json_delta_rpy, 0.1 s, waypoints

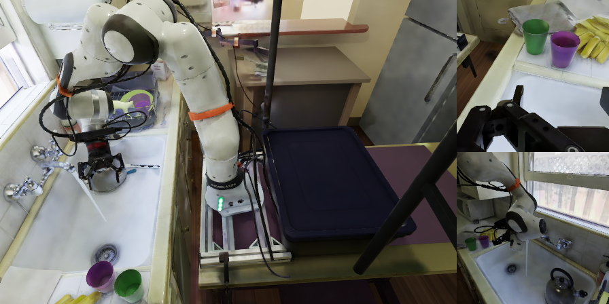R 392 42 188, -26 83 -48, 95 30 0, 83. Camera 4 626 862, -4 -74 -67, -100 5 0

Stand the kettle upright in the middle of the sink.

{"arm": {"position": {"x": 19.9, "y": -41.1, "z": -5.1}, "rotation": {"roll": -5.8, "pitch": -3.9, "yaw": -0.5}, "grip": 0.93}}
